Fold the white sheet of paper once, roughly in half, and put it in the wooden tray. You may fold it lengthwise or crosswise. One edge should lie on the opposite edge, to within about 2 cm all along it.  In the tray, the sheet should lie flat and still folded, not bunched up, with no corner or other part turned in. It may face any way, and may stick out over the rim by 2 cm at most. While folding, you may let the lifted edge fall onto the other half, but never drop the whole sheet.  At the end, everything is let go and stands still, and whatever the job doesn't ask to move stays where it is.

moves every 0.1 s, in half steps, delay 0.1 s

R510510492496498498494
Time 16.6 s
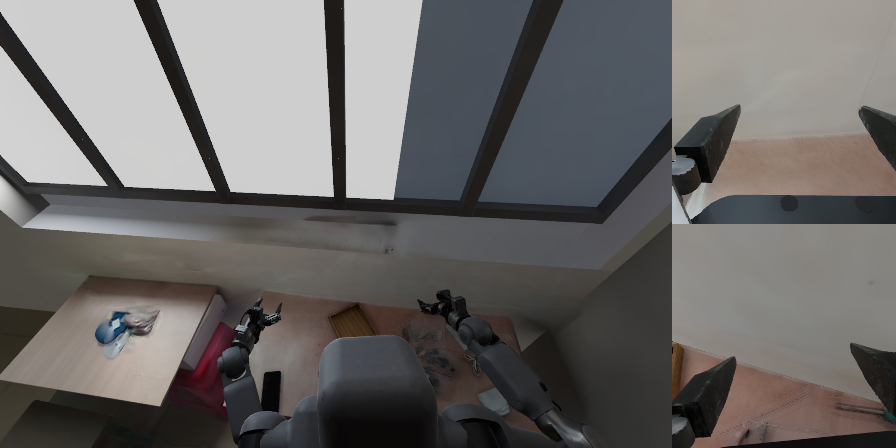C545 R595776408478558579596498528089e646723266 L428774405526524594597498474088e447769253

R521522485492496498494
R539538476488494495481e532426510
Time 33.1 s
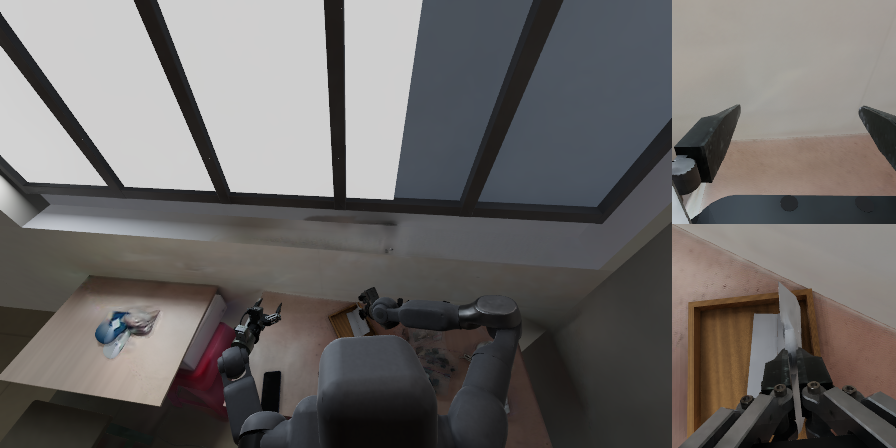C545 R526802404480586546590497544008e618697343 L428774405526524594597498474088e447769253

R444544465
R442542465
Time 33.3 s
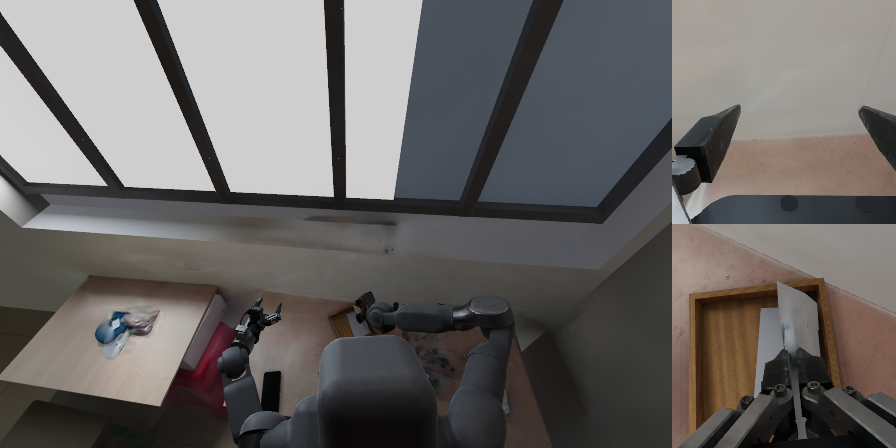C545 R522807401480586546590497544008e614700344 L428774405526524594597498474088e447769253

R461532474
R467538478
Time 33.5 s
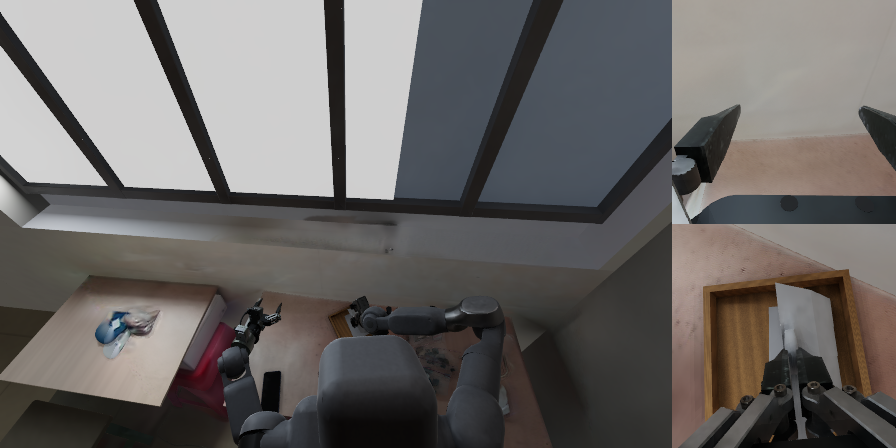C545 R516810398480587546589498545008e610703346 L428774405526524594597498474088e447769253

R469548480
R469554479
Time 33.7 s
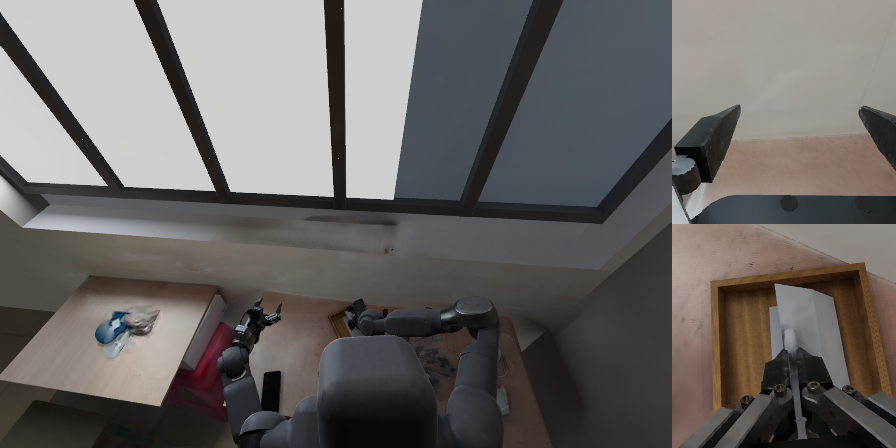C545 R513813397480586546590498544008e607706347 L428774405526524594597498474088e447769253

R479554481
R490540492e486536493
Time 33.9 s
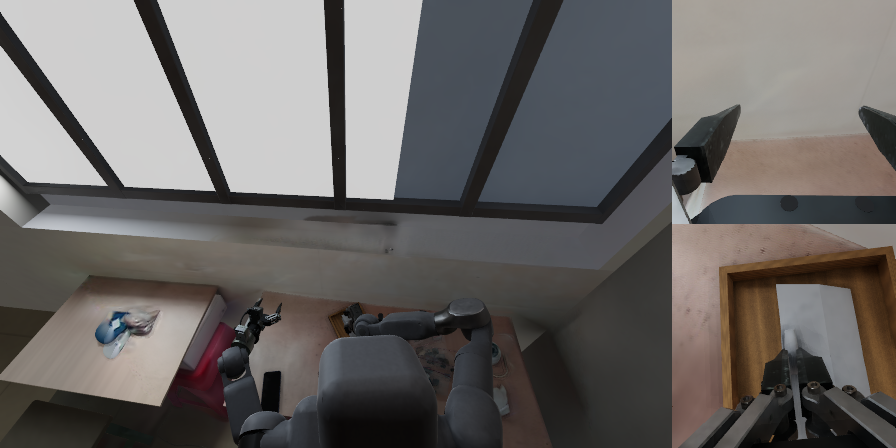C545 R510818395480587546590498544008e604709347 L428774405526524594597498474088e447769253

R494530490e492530492
R496516494498500500516
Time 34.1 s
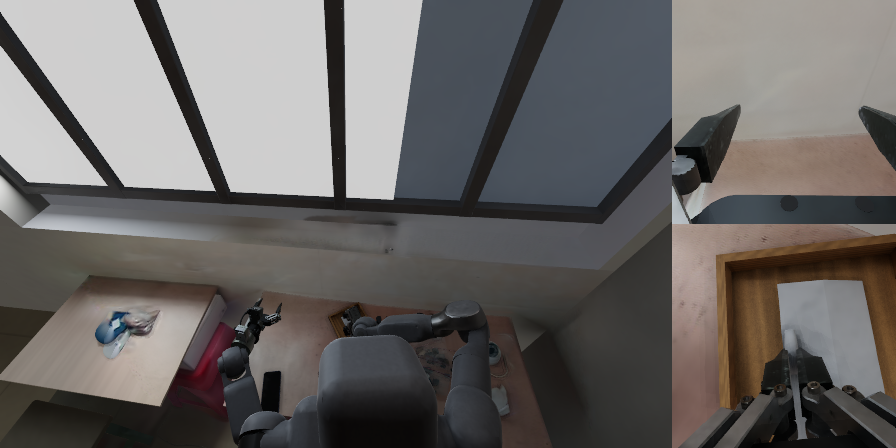C545 R510822395480587546589497545008e602712347 L428774405526524594597498474088e447769253

R498506498500500500516
R500500500500500500514
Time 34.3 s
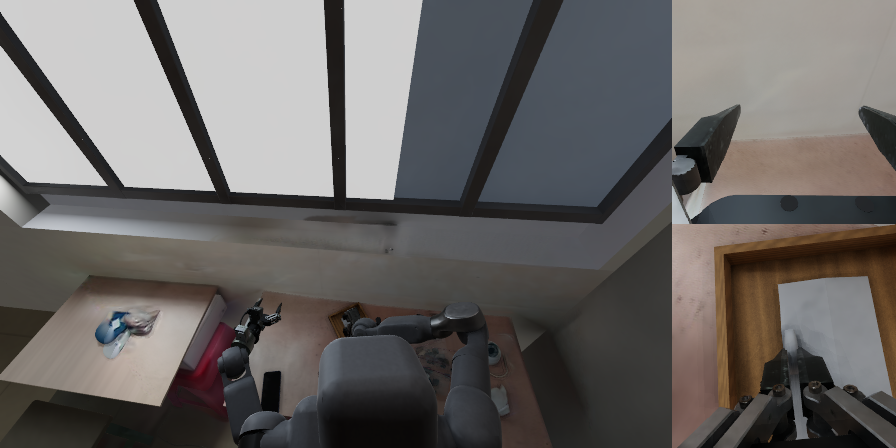C545 R509823394480587545589497545013e602714347 L428774405526524594597498474088e447769253

R500500498500500500506
R500492498
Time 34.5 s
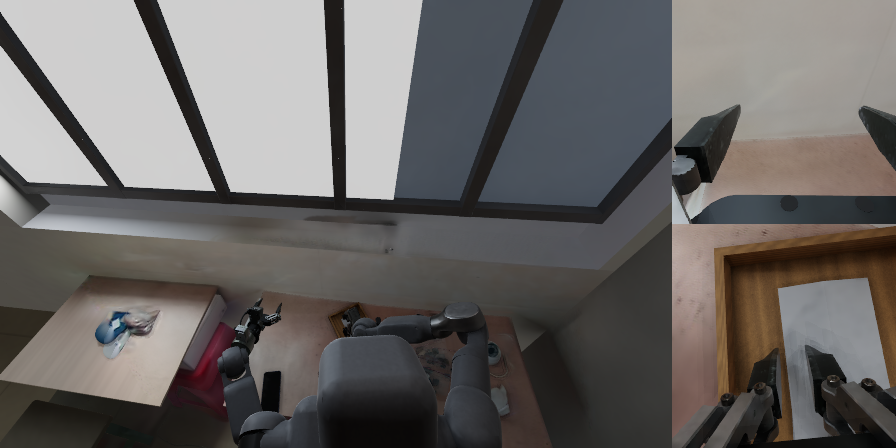C545 R509823394480587545589497545022e602714347 L428774405526524594597498474088e447769253

R500482500
R502458496500500500511
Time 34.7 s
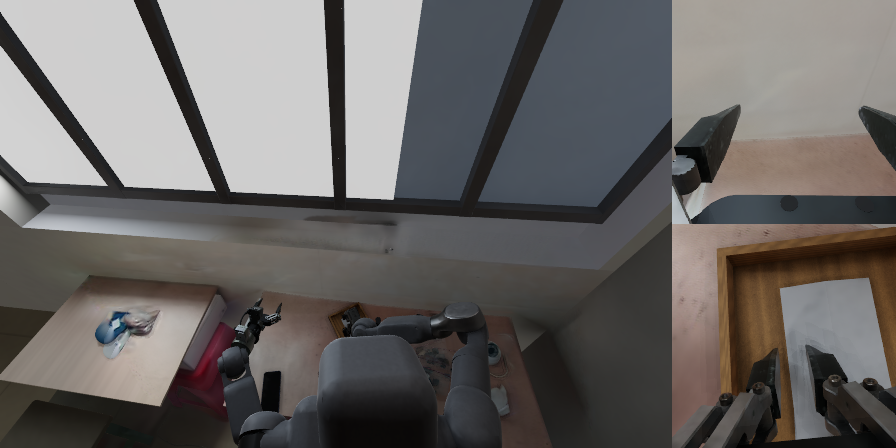C545 R509823394480587545589497545023e602713347 L428774405526524594597498474088e447769253

R504434498500500500511
R506414490502500500530
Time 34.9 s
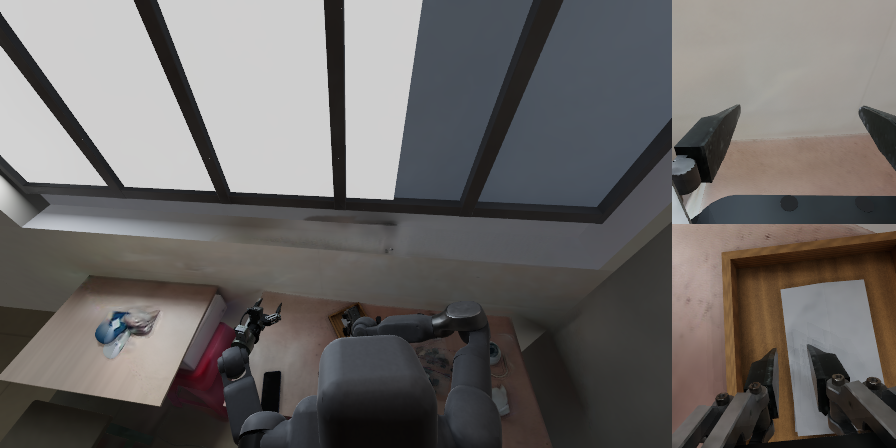C545 R509818393480587545589497545028e604711347 L428774405526524594597498474088e447769253

R511404482502500500525
R511404473500500500540e545476484
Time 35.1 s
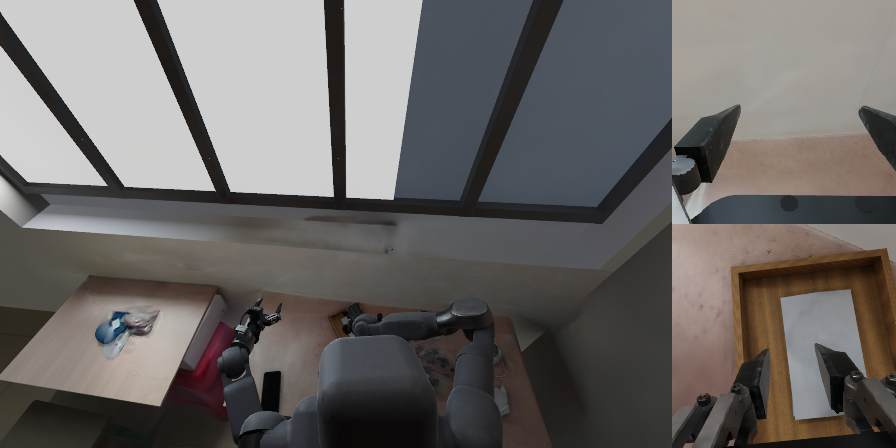C545 R510810392481587545590497544044e606708347 L428774405526524594597498474088e447769253

R513406473502500502530e545480480
R507432476502500504528
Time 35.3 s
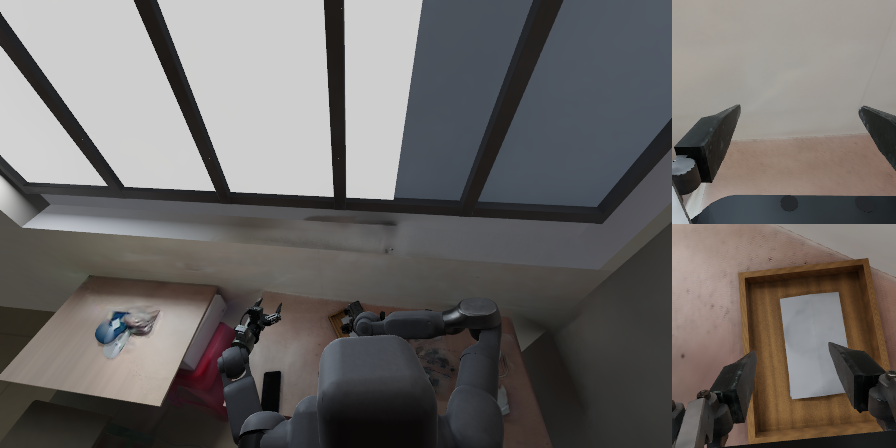C545 R512801389481587545590497544066e610705345 L428774405526524594597498474088e447769253

R507456482500498502515
R504478494500500500508
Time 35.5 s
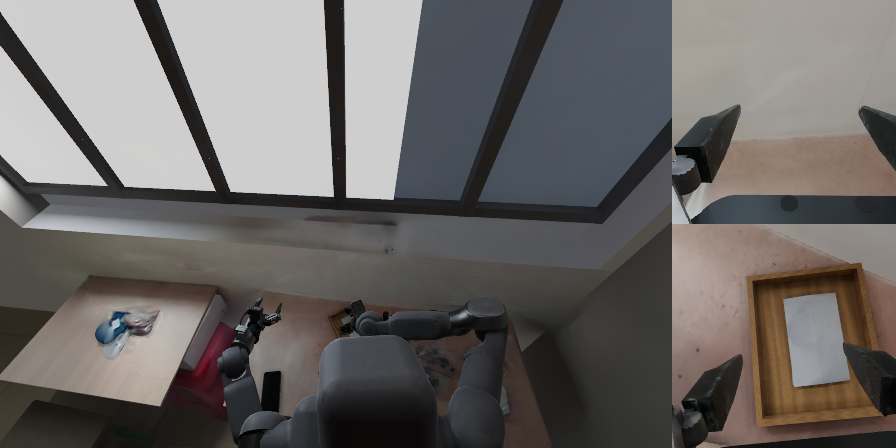C545 R513796386480587545590498544082e613704344 L428774405526524594597498474088e447769253

R504490502
hold
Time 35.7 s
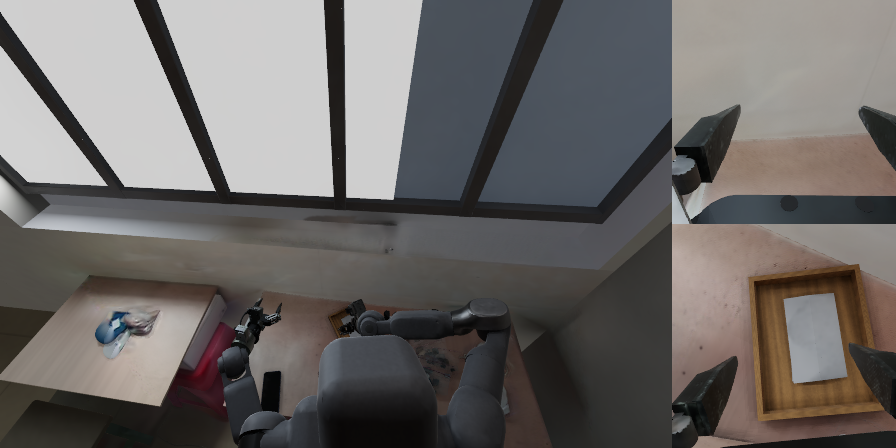C545 R513794386480587545590498544087e614703344 L428774405526524594597498474088e447769253

hold
hold
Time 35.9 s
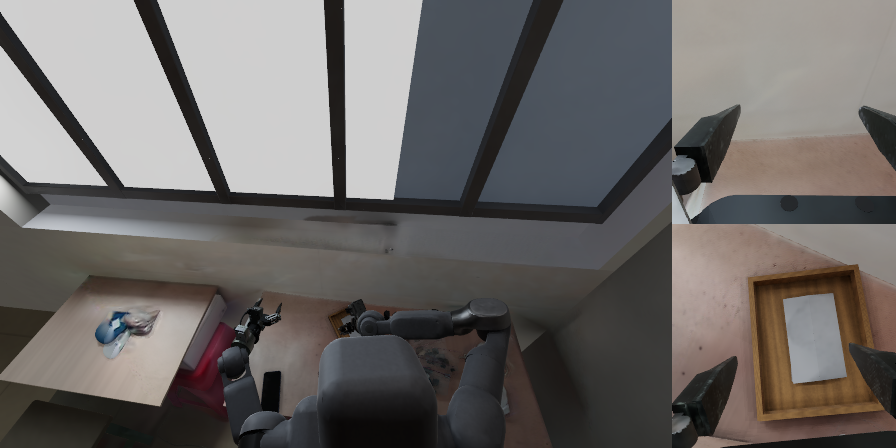C545 R513794386480587545590498544087e614703344 L428774405526524594597498474088e447769253

hold
hold
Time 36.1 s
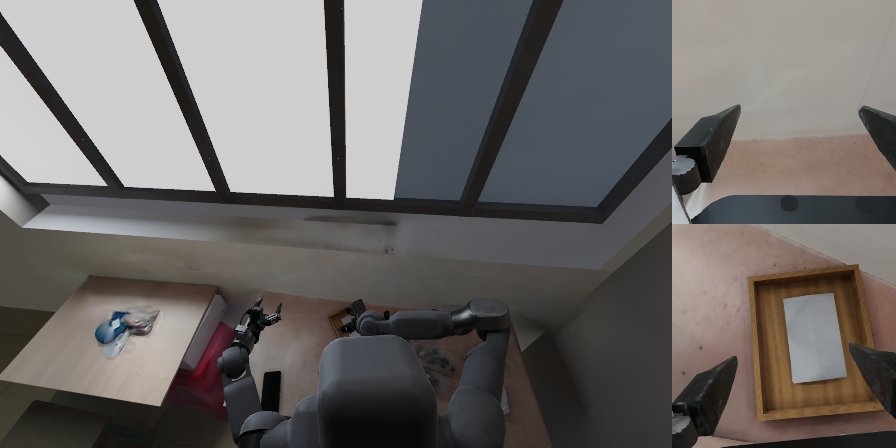C545 R513794386480587545590498544087e614703344 L428774405526524594597498474088e447769253

hold
hold
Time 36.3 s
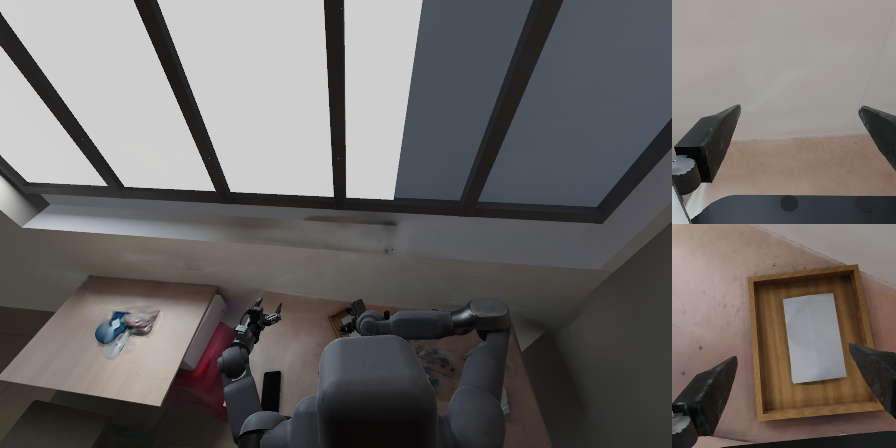C545 R513794386480587545590498544087e614703344 L428774405526524594597498474088e447769253

hold
hold
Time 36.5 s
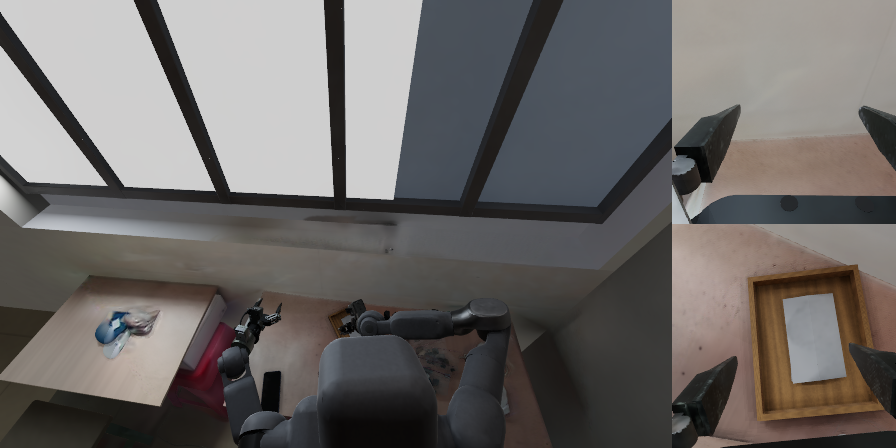C545 R513794386480587545590498544087e614703344 L428774405526524594597498474088e447769253

hold
hold
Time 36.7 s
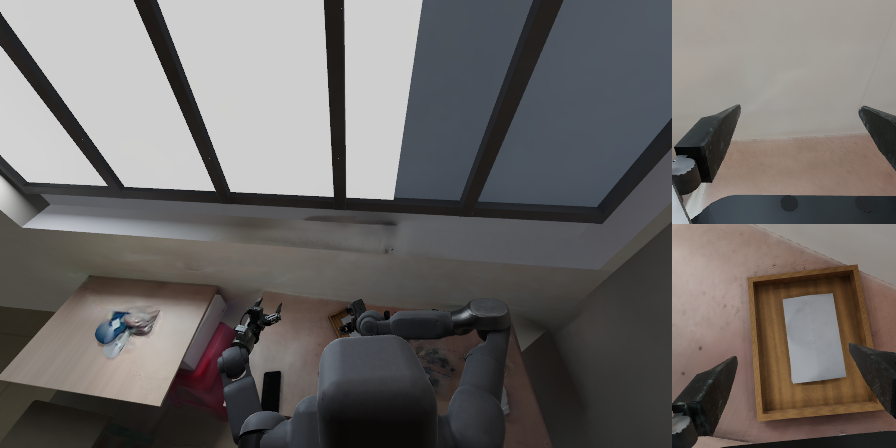C545 R513794386480587545590498544087e614703344 L428774405526524594597498474088e447769253

hold
hold
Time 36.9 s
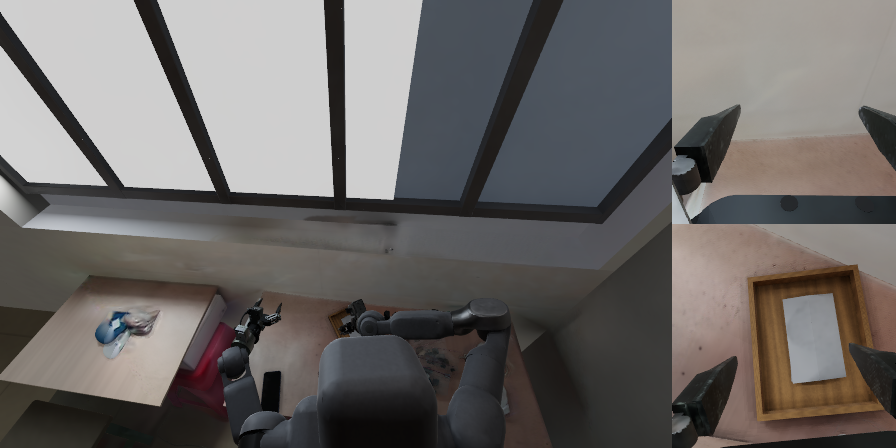C545 R513794386480587545590498544087e614703344 L428774405526524594597498474088e447769253

done
